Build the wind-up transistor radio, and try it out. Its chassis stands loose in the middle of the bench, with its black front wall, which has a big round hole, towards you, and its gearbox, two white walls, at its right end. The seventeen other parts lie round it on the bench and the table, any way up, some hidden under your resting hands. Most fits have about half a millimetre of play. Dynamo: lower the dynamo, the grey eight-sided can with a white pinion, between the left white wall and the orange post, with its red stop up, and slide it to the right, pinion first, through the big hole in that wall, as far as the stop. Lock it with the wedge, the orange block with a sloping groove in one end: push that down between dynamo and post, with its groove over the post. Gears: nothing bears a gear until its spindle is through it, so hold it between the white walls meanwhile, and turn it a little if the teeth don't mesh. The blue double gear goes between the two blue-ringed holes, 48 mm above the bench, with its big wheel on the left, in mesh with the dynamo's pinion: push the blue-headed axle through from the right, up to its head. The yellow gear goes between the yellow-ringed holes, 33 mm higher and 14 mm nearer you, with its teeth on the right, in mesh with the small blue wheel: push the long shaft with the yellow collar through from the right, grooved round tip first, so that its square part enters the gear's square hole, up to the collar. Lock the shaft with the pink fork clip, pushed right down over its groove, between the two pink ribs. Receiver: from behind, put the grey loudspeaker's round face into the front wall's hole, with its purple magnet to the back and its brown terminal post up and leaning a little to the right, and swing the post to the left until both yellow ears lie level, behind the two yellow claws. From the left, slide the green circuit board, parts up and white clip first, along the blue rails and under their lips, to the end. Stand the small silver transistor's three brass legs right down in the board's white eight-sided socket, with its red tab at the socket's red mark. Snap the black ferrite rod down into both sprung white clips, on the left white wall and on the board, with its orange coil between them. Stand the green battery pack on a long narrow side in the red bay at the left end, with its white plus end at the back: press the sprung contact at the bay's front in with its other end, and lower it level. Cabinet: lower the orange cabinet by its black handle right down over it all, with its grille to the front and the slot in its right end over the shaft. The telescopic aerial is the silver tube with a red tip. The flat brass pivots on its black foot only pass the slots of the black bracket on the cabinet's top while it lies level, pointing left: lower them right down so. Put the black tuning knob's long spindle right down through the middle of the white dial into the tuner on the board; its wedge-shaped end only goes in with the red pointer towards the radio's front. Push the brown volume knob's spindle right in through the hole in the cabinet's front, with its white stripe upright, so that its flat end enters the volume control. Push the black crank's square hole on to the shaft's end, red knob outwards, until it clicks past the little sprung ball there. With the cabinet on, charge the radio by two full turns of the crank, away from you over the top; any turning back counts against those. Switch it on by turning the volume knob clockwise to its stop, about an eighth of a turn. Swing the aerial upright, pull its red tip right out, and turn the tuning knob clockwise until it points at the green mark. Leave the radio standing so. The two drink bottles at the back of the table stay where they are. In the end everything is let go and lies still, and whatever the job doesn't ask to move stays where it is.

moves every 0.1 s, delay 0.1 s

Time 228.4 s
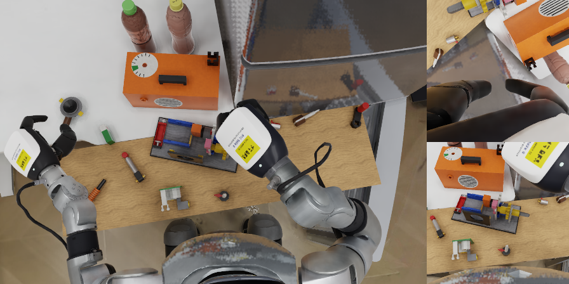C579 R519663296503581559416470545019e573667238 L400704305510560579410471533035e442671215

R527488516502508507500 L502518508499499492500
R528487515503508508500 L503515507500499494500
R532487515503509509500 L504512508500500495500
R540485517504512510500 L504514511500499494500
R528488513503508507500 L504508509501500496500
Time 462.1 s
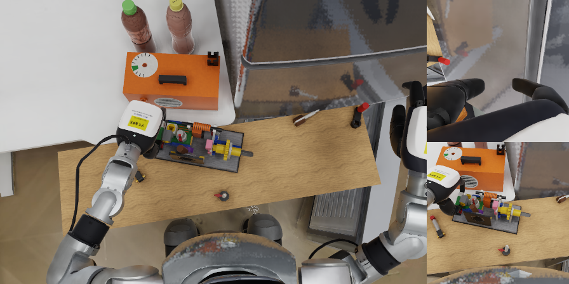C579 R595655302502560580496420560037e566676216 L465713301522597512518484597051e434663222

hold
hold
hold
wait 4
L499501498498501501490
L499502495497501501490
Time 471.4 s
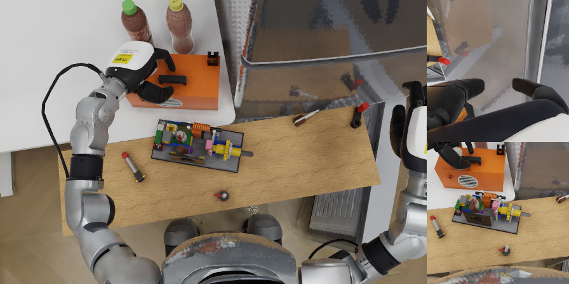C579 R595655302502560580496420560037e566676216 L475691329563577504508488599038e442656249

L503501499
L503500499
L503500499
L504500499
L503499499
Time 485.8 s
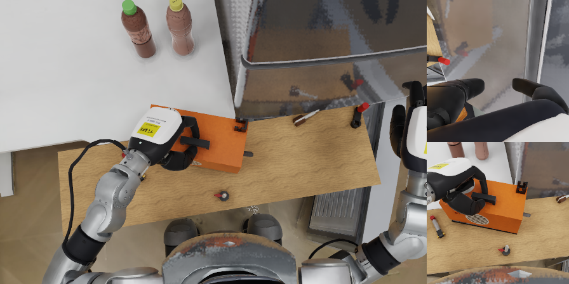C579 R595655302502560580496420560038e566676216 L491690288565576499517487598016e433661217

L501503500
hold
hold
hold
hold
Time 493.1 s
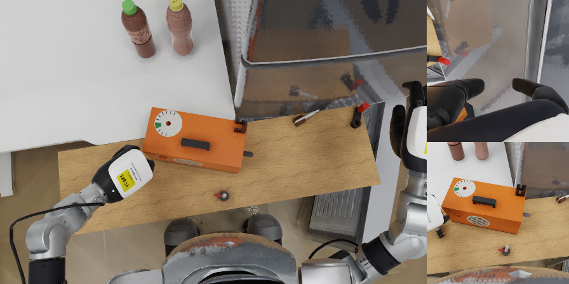C579 R595655302502560580496420560038e566676216 L449710277488594531588496547033e431654203

L492516502501501503500
L497514498e496492501
L500512496e495489500
L502512495500498498500
L503510496500497496500
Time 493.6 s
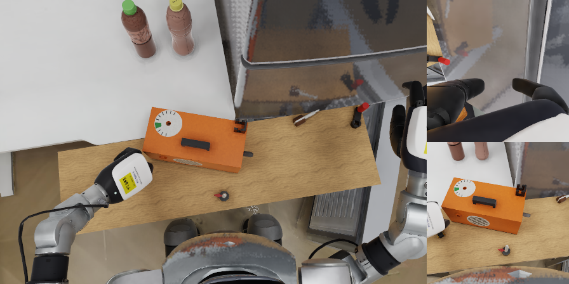C579 R595655302502560580496420560038e566676216 L448716277484593533590499544033e430653204

L501509495499498498500
L499510494e496492501
L500510494e495490502
L500509495499497498500
L500506497499496497500
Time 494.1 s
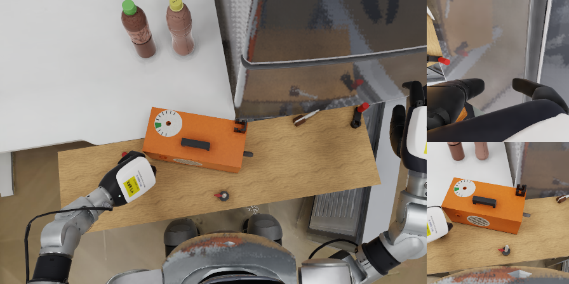C579 R595655302502560580496420560038e566676216 L449719276485593534590499543033e430652204

L497504497499497498500
L497503497499497498500
L497502498499497498500
L497502498498497499500
L497502498498498499500
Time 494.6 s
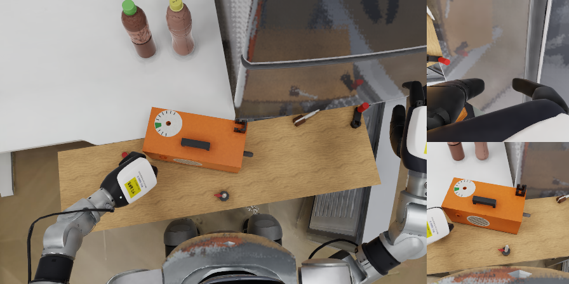C579 R595655302502560580496420560038e566676216 L449720276485593534590498544033e430653204

L498501498
L499501498
hold
hold
hold
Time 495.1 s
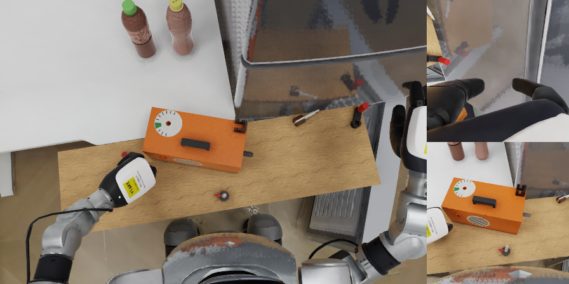C579 R595655302502560580496420560038e566676216 L449720275486593533589498546033e430652204

L501503498
L502505497
L503506496
L502507497e498495502
L501505498e497494502
L501503499
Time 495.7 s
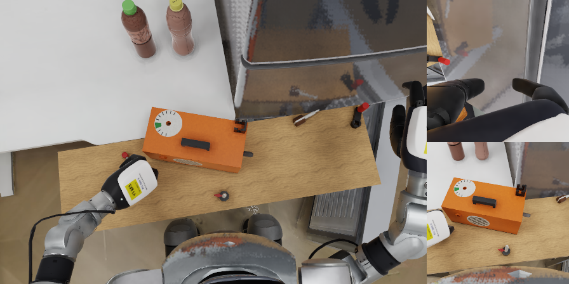C579 R595655302502560580496420560038e566676216 L450723274486594532589499545033e430652204

L501500501
hold
L500501501501499500481
L500503502501499500481
L500504501501499500490
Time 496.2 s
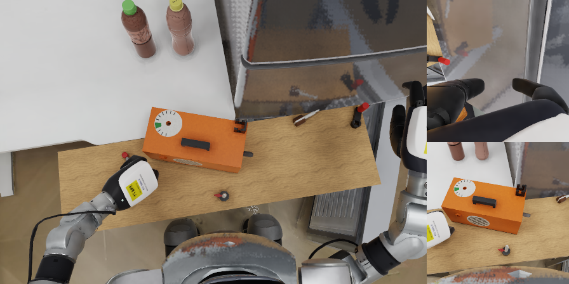C579 R595655302502560580496420560038e566676216 L450723274486594533589497546019e429651204

L499504500e497496505
L499502500500501501493e497494505
L500501500500500500493
hold
hold
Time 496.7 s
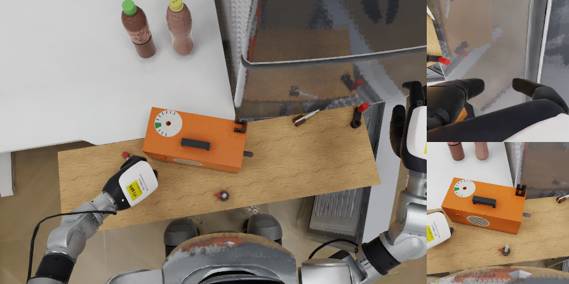C579 R595655302502560580496420560038e566676216 L450724274486593533589497546015e429650205

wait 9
L500497500
L500494500
L500490500
L501486502
L502479504e494480503
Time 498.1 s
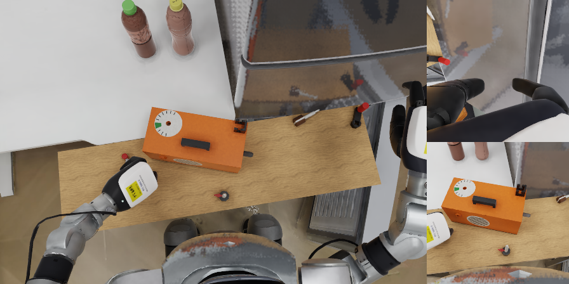C579 R595655302502560580496420560038e566676216 L450722273485594531588498547015e428648205

L502474505e493475504
L500472506502497499500
L501474506502493498500
L496478509504486499500
L493482512504482499500
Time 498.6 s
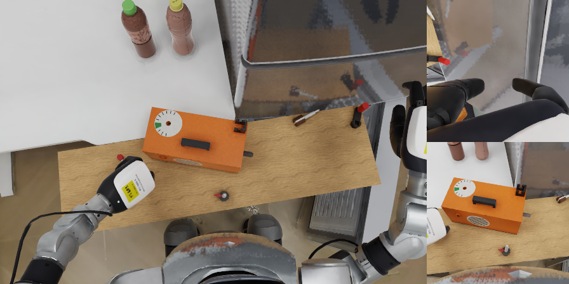C579 R595655302502560580496420560038e566676216 L448715271483594528585500553015e427641204

L491487512504479500500
L490491511504479500500
L490494508503479500500
L489496507503479500500
L490497506502479501500
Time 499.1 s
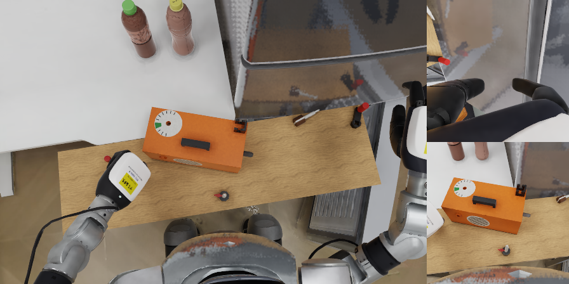C579 R595655302502560580496420560038e566676216 L444713274474594523563498578015e429644199

L490498505502479501500
L490497505502480501500
L490497505502480501500
L489496505502481502500
L490496505502481502500
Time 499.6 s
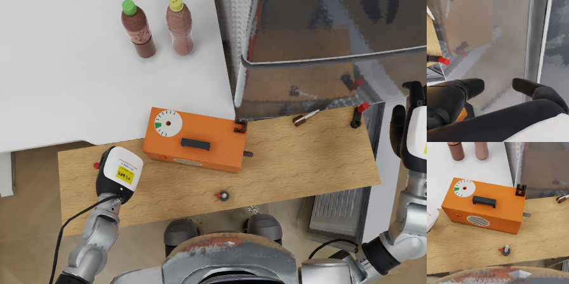C579 R595655302502560580496420560038e566676216 L439714274470594513533498594015e433652197

L490496505502482503500
L490496505502482503500
L489500505503483503500
L489503505503483503500
L490501505502488504500
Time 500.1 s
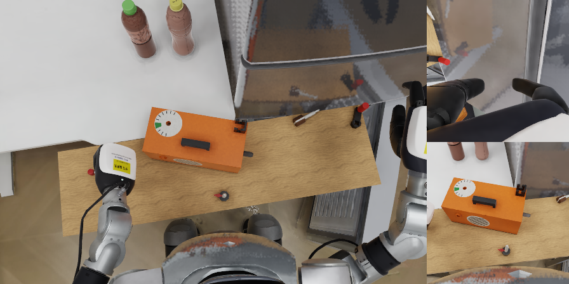C579 R595655302502560580496420560038e566676216 L436717275468595503504498600015e437662198

L492501504502494504500
L495501504502499504500
L497502505503500504500
L498501506503500504500
L497501507504500503500e499501505
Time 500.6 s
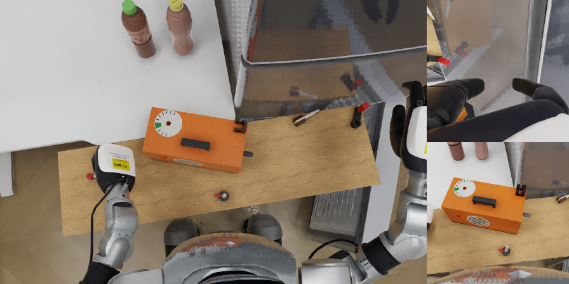C579 R595655302502560580496420560038e566676216 L435721274467594499497500600015e440666200

L497500507504500503500e497500505
L498500506503500503500
L501498505503501501500
L500495505503501502500
L499493506503502502500
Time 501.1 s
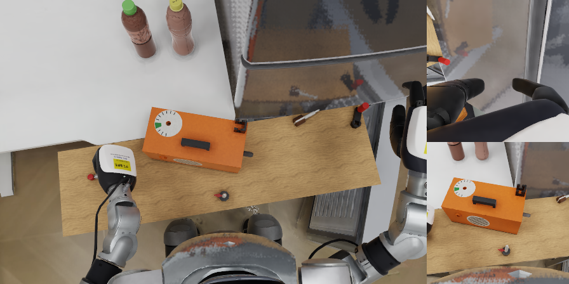C579 R595655302502560580496420560038e566676216 L434723275466594499496499600015e440666201

L500493506503501502500
L500493506503502502500
L500493506503501502500
L499493506503501502500
L500495504502501502500
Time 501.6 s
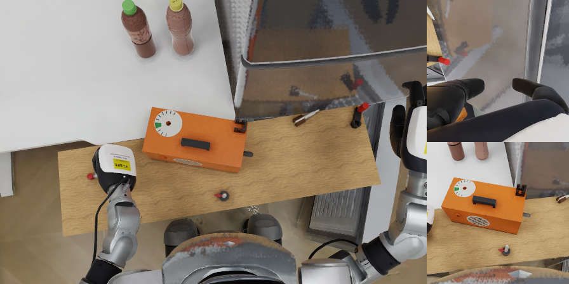C579 R595655302502560580496420560038e566676216 L434722275465594501496498600015e440666201

L500497503
L500498502
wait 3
L500502500
L499505499
L499507499
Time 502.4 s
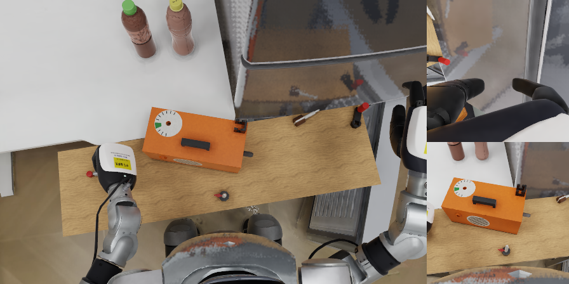C579 R595655302502560580496420560038e566676216 L434721276464593502497496600015e440667201

L499508499
L499508498
L499507499e497498504
L499505499e496498503
L500505498
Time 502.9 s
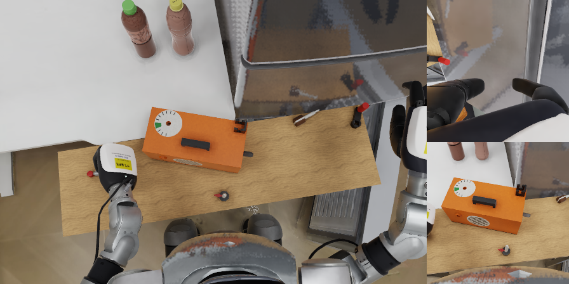C579 R595655302502560580496420560038e566676216 L433723277463593503498496600015e441667201

L501505497
L500504497
L500504497
L500504497
L500503498
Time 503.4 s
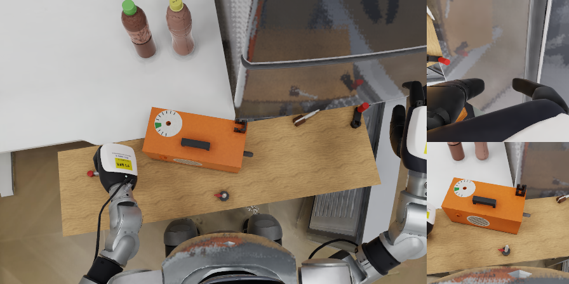C579 R595655302502560580496420560038e566676216 L434723276464593503497496600015e440667202

L500503498
L500503498
L500500500500500500500
hold
hold
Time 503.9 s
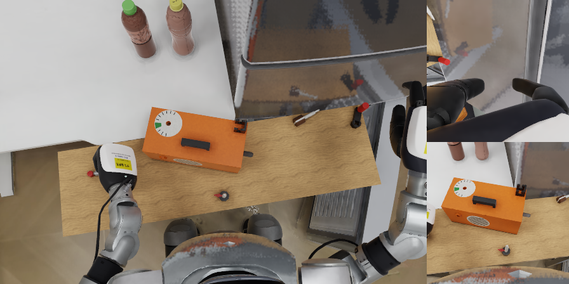C579 R595655302502560580496420560038e566676216 L434724277464593503497496600015e440667202

hold
L500499500500500500528
L500498500500500500528
L500498500500500500515
L500498501500500500505
hold
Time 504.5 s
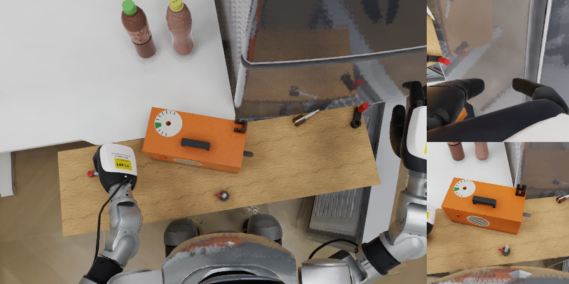C579 R595655302502560580496420560038e566676216 L434724276464593503497496600030e440667202

hold
hold
hold
hold
L500498501
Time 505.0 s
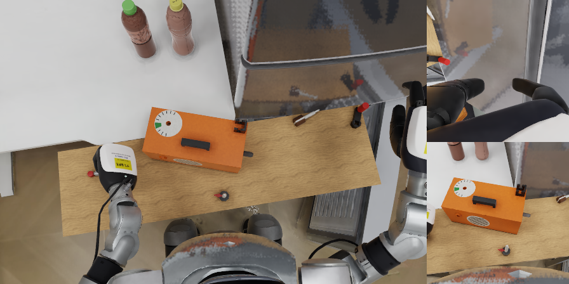C579 R595655302502560580496420560038e566676216 L434723276464593502497496600030e440667202

hold
hold
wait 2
L498497500
L496494500
L494489499
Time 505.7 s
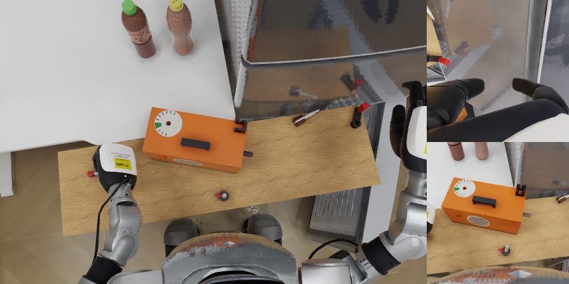C579 R595655302502560580496420560038e566676216 L433722277463593503497496600030e439665202

L494486498
L491481498500500498500
L490477499500500496500
L491480500500500490500
L494484502501500484500
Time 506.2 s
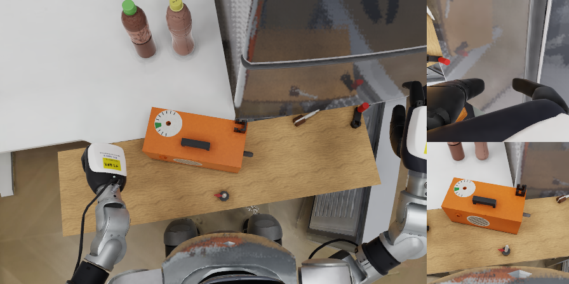C579 R595655302502560580496420560038e566676216 L429715275466594502498497600030e434658200

L496490503501499480500
L498493505502499477500
L498496505502498477496
L496497504501498477500
L496496504501498477500e494486504
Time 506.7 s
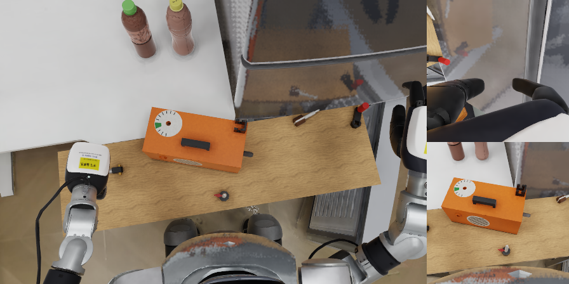C579 R595655302502560580496420560038e566676216 L429713275497600502497498600030e430649199

L495496504501498476500
L495496504501497476500
L495496504501497475500
L495496504501497477500
L496497503501496478500
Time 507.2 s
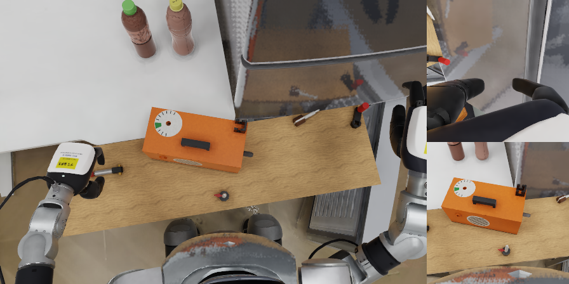C579 R595655302502560580496420560038e566676216 L428713276528596502496499600030e428647202

L498502501501496480500
L499504501501497482500
L499506500501497488500
L499507499500497492500
L499505501501497495500
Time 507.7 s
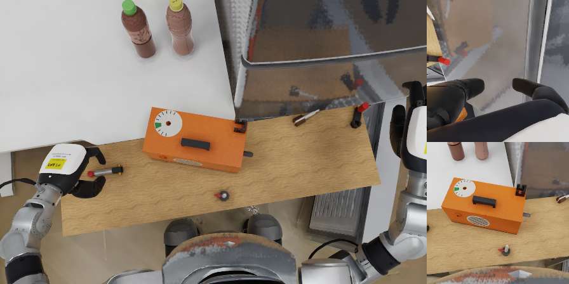C579 R595655302502560580496420560038e566676216 L429716275547588502495500600030e428651208

L499504504502497497500
L498505503501497498500
L498505504501497498500
L497502504502497498500
L497500503502497498500
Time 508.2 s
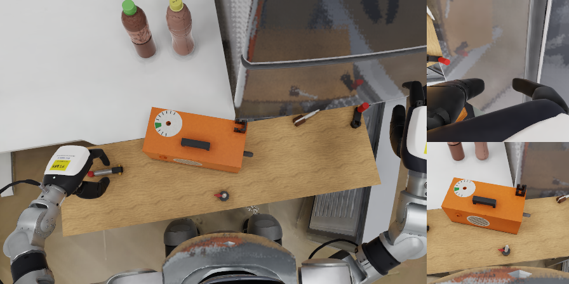C579 R595655302502560580496420560038e566676216 L430720275548588502495500600030e429653210

L497497504502497498500
L496496504501497498500
L496496504501497498500
L496496504502497498500
L497495504502497498500
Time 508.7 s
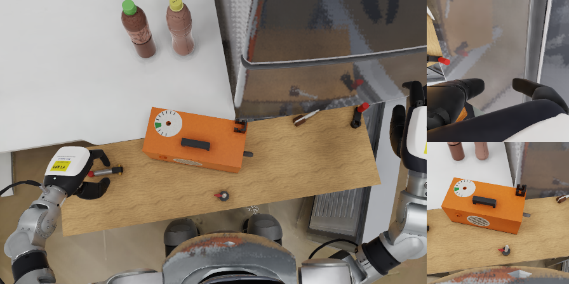C579 R595655302502560580496420560038e566676216 L430720275549587502494501600030e429654210

L498495504
L499497503
L498498501
L498499501
hold
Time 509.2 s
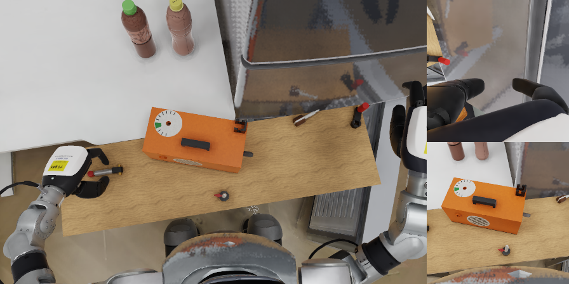C579 R595655302502560580496420560038e566676216 L429719276550587505493499600030e429654210

hold
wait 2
L501502500
L502505501500501501500
L503507501
L504511498
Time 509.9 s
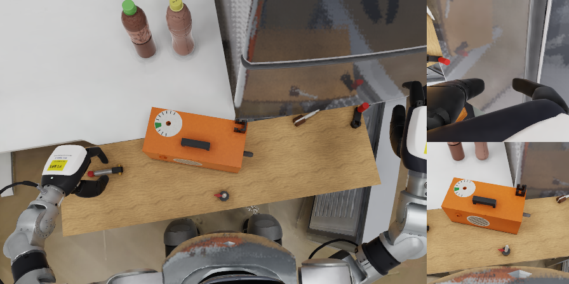C579 R595655302502560580496420560038e566676216 L429719277550587506493497600030e429654211

L503513496498502500500
L502513497
L502510496
L503508494
L503505496
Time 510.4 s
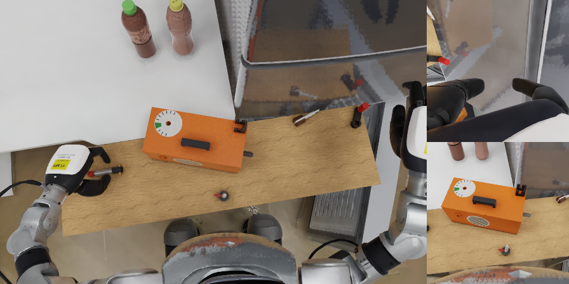C579 R595655302502560580496420560038e566676216 L430722277550587505493498600030e430656212

L503504496
L503504496
L503504496
L502503497
L501503498
L501502499
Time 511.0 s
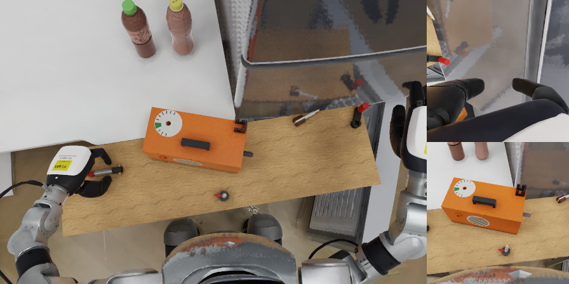C579 R595655302502560580496420560038e566676216 L430723276550587504494499600030e430656212

hold
hold
L499501501500499500485
L499502501500499500485
L499503501500499501493
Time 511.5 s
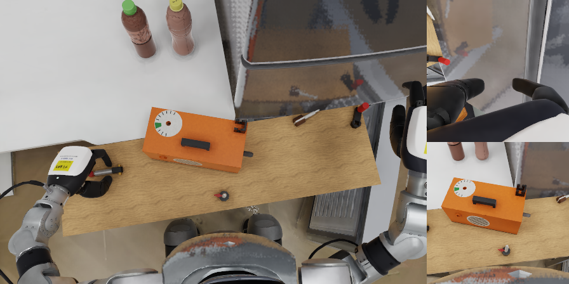C579 R595655302502560580496420560038e566676216 L431723276550587504494499600016e430656212

L499505500
L499503500
L501502500
L500501500500500500495
L499501500500500500495
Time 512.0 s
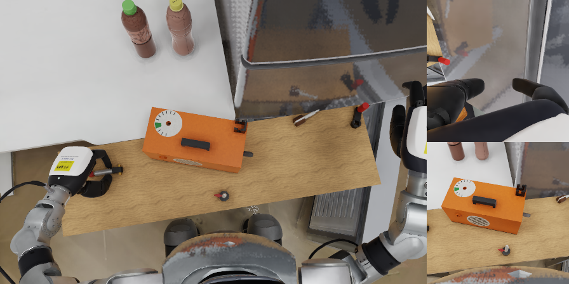C579 R595655302502560580496420560038e566676216 L430724276549587504494499600013e430657212

hold
hold
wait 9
L500498500
L500496499
L500493500
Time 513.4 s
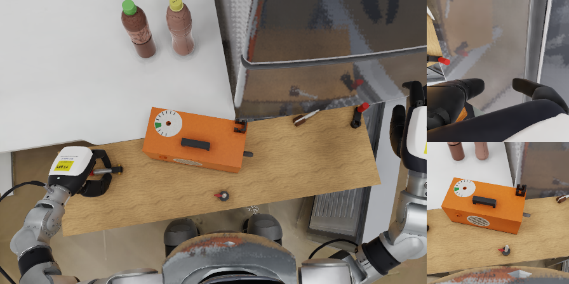C579 R595655302502560580496420560038e566676216 L430724276549587504494499600012e430657212

L500491501
L500489503
L500487505
L500486506
L499486506
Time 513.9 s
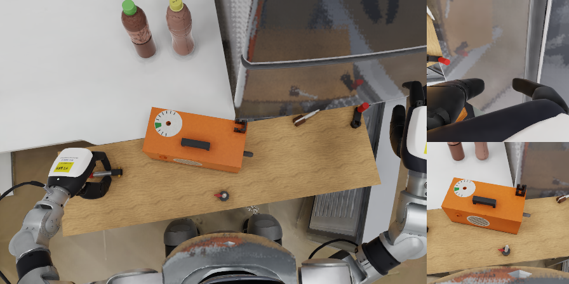C579 R595655302502560580496420560038e566676216 L431723275549587502494501600012e429655210

L499483506
L499479506
L500466507
L501454508503500499500
L505439514504500499500
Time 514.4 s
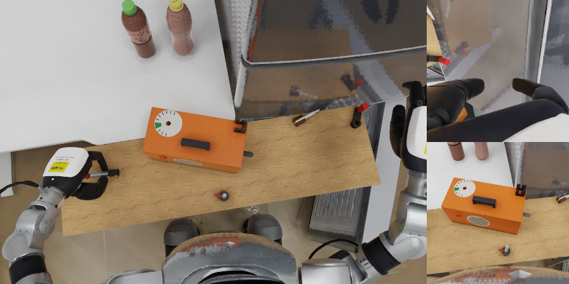C579 R595655302502560580496420560038e566676216 L429715273548588500494503600012e428649208

L509430520505500498500
L520431532506502498500
L530435542507503498500
L533452542505503499500
L532466536504502499500
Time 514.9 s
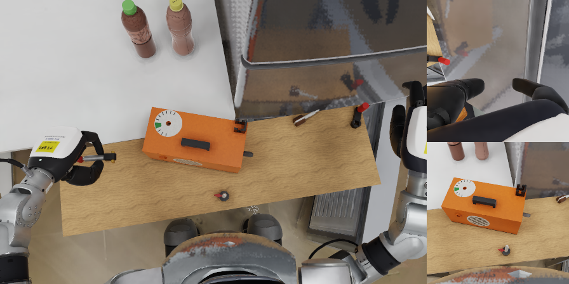C579 R595655302502560580496420560038e566676216 L437692284548588501498500600012e425638208

L530477531502502499500
L519488517
L519491515
L523489518500501499500
L524487519
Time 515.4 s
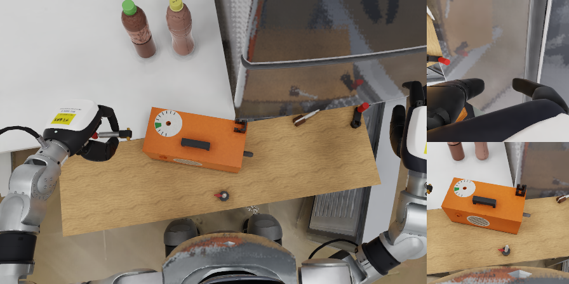C579 R595655302502560580496420560038e566676216 L448684295548587502501498600012e425635216

L526490515500502500500
L528490515500502501500
L530487518501503501500
L530488515500503502500
L530487513500503503500
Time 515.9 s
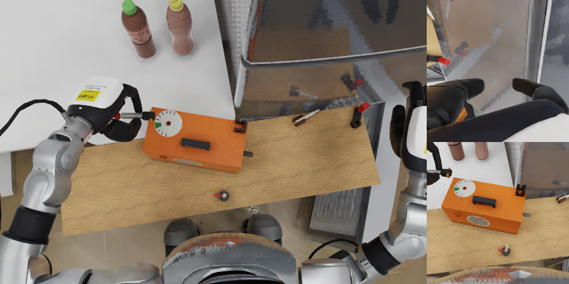C579 R595655302502560580496420560038e566676216 L462679303551586499506498600012e425638226

L532485512501503503500
L521489510502501503500
L521488507502501503500
L526484507503502503500
L535479508504504502500
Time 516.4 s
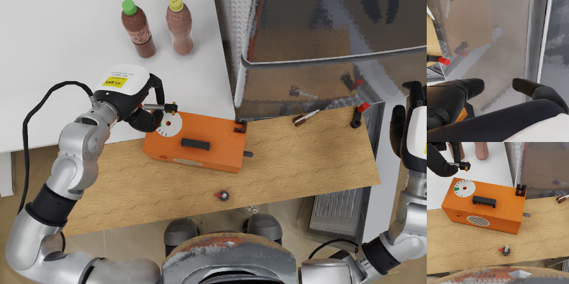C579 R595655302502560580496420560038e566676216 L476675306549587495511500599012e428641236

L523484506504502502500
L523485503504501502500
L527482502504501502500
L536478500505503501500
L523483502505501502500
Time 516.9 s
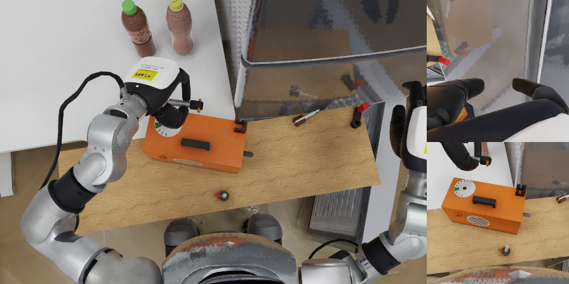C579 R595655302502560580496420560038e566676216 L490670305549587492516500599012e434641246

L523488499505501502500
L529490497505502501500
L537491493506503501500
L524491498506501501500
L518503499506500501500
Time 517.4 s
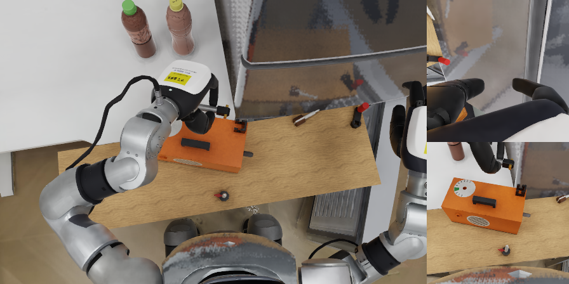C579 R595655302502560580496420560038e566676216 L503669300546588489521501598012e440642253

L516512500506500500500
L520515499507501499500
L513506503507500499500
L507504507507500500500
L503504509507499499500
